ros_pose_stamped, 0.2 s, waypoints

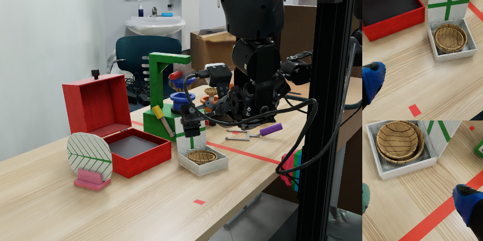R 212 29 103, 51 58 -63, 78 -63 4, 73. L 167 240 171, 74 -46 -50, -53 -85 0, 89. Camera -266 912 470, 56 -75 -34, -80 -60 -1
right_pose: {position: {x: 0.2117, y: 0.0292, z: 0.1028}, orientation: {x: -0.811, y: -0.396, z: -0.396, w: 0.167}}
right_gripper: {position: 0.0733}
left_pose: {position: {x: 0.1666, y: 0.2397, z: 0.1714}, orientation: {x: 0.833, y: -0.236, z: 0.481, w: 0.138}}
left_gripper: {position: 0.0891}

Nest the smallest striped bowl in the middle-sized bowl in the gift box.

right_pose: {position: {x: 0.2395, y: -0.0109, z: 0.1158}, orientation: {x: -0.821, y: -0.381, z: -0.391, w: 0.166}}
right_gripper: {position: 0.0722}
left_pose: {position: {x: 0.1658, y: 0.2394, z: 0.1711}, orientation: {x: 0.833, y: -0.237, z: 0.480, w: 0.138}}
left_gripper: {position: 0.0899}
